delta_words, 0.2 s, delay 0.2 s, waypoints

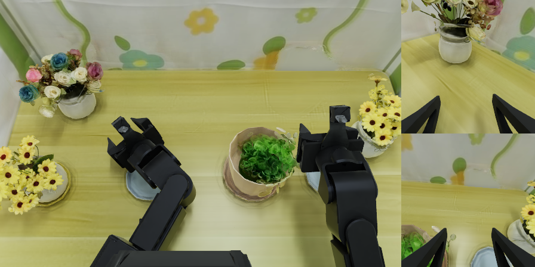R 230 582 322, 0 44 90, 100 -7 4, 57. L -183 697 376, -61 35 71, 72 -13 68, 67. Camera 757, 0 88 47, 100 0 0

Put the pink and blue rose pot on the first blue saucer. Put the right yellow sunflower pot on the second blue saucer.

R right 44 down 29 near 10 tipaway 5 cw 4 open 12 L left 12 up 3 away 24 tipaway 2 ccw 3 tipleft 3 open 10
